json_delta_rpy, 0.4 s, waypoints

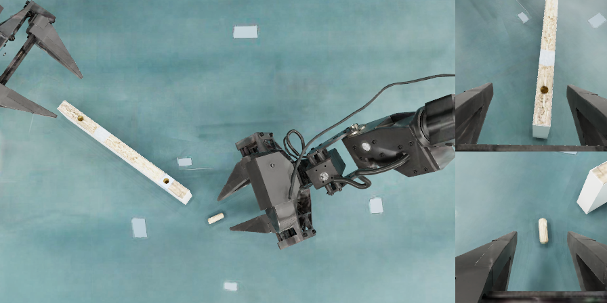R -82 11 44, -32 79 -52, 93 38 0, 40. L 74 235 96, -44 -74 -50, -86 51 0, 56. Camera -166 2 797, 22 1 -98, 0 -100 -1

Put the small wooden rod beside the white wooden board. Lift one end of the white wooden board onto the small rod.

{"right": {"position": {"x": 0.1, "y": 0.5, "z": 0.4}, "rotation": {"roll": 0.0, "pitch": 0.0, "yaw": -0.1}, "grip": 0.62}, "left": {"position": {"x": -3.4, "y": 15.2, "z": -11.5}, "rotation": {"roll": -0.1, "pitch": -0.4, "yaw": -5.6}, "grip": 0.91}}
